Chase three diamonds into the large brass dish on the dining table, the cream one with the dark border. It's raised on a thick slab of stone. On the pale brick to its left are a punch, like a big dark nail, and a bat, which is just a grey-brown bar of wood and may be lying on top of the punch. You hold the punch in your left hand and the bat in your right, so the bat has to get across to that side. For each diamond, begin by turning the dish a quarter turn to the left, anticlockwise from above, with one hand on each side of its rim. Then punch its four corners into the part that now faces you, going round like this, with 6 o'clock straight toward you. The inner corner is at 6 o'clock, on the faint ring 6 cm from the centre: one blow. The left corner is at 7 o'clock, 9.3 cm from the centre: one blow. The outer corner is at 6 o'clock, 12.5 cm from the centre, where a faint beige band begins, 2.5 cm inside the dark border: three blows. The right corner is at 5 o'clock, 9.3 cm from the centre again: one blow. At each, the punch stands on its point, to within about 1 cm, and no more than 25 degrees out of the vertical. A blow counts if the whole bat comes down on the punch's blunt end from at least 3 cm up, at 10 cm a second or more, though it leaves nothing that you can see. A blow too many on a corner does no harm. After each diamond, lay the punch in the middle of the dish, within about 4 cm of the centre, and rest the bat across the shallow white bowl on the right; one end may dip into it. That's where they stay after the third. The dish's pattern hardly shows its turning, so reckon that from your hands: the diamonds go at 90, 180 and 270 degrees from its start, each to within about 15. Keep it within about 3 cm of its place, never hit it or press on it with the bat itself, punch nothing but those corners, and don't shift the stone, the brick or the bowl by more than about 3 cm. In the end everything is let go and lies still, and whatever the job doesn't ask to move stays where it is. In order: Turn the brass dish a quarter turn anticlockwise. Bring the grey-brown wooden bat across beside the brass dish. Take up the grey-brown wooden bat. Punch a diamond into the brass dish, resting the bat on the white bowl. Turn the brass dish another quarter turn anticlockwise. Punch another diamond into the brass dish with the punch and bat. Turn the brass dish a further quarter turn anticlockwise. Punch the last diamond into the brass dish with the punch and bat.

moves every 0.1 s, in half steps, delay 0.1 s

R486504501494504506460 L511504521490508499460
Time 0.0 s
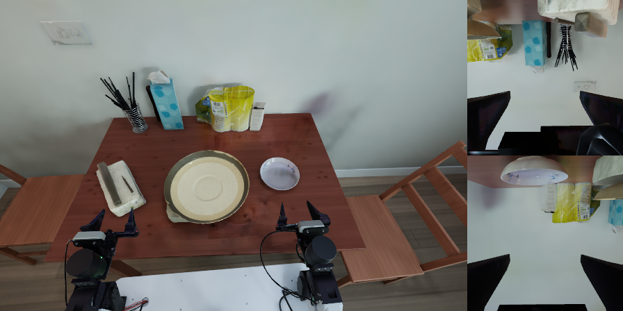C551 R551668334489505599401496489088 L403665326495502600400498495089

R472508504487510509460 L523510542482514499460
R470506506483518513463 L534502556480520499463
R472502506483524517481 L540496563480524499482
R470500506483526521493 L540498565480526501493
R467502508483526521500 L542502565478526501500
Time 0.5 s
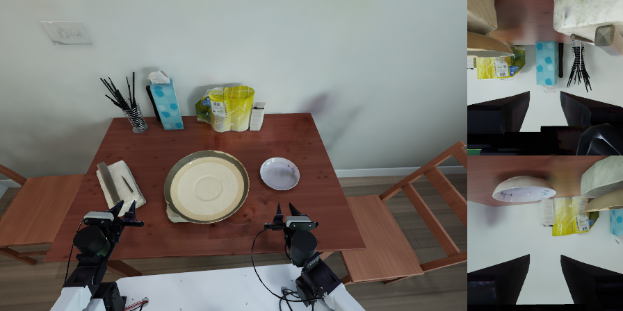C551 R542671334494520598401489496038 L409669337506521597400500506038

R467504508481526521500 L542504565476526500500
R463506508480524523500 L542508563474526500500
R464510506481522521500 L542516561472526500500
R462514504479522519500 L542518559472526498500
R462514504479522519500 L540518559472526498500
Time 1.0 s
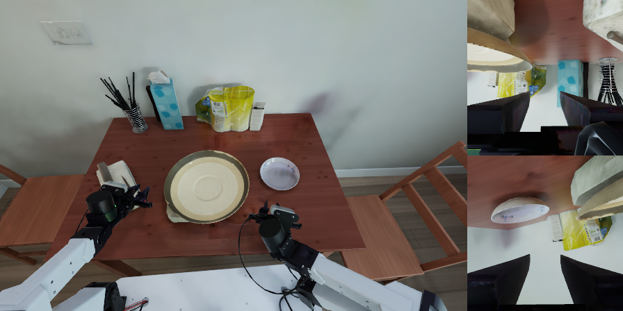C551 R531673335505536593404476514037 L417671352524542588403505524038

R464516504479522519500 L542518559470526500500
R464516502477522517500 L542518557470528500500
R462516502477522517500 L543520555468528498500
R460518501477520517500 L543522553468526498500
R460518499477520517500 L543524553468526500500
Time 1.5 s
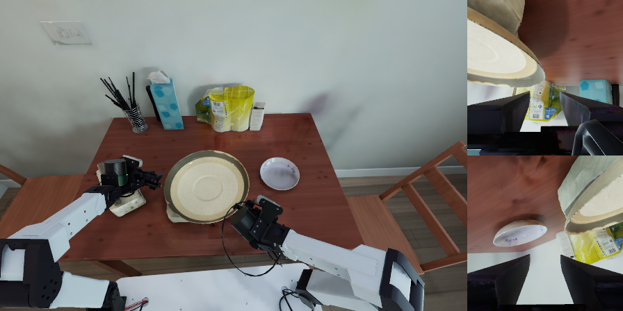C551 R520675337512554583411468533037 L426674368539560570409514540038

R460518499475520516500 L543524551468528500500
R462518500475518514500 L541524547468526498500
R478514499484512507500 L529520524478518499500
R484512497488512505500 L525518518480516499500
R482510499488512507500 L526514526480518499500
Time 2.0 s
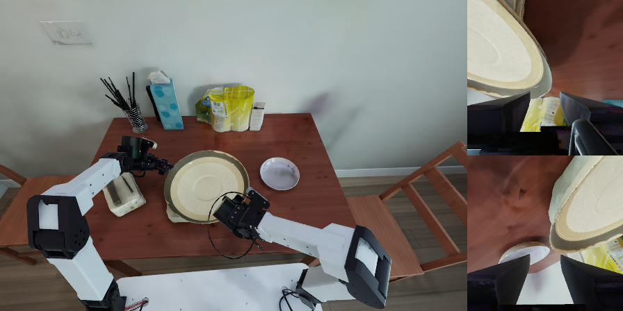C551 R510678337514568572420465549037 L433677381549572549416523549038

R478512501488510507500 L526516526480518497500
R486510499490508503500 L521518511482514497500
R492508499490508501500 L517514509486512497500
R494506500492506501500 L517512509488510497500
R496508500494506502500 L518512507490510497500
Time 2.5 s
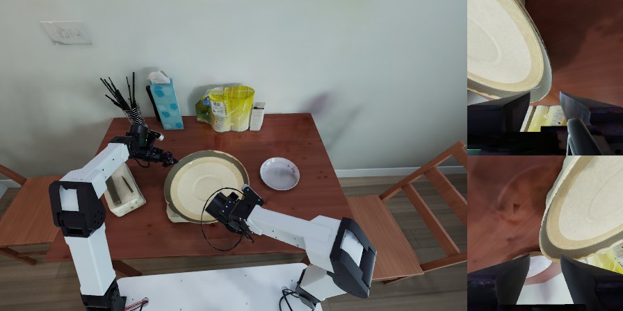C551 R505679337513574565425464556037 L436679387553576537421529554038

R498508500494506500500 L516512505490510497500
R498506502494506500500 L516512507490510497500
R498506502494506500500 L516514507490508497500
R498506502494504500500 L516514503490508497500
R502506500 L512510499492506497500
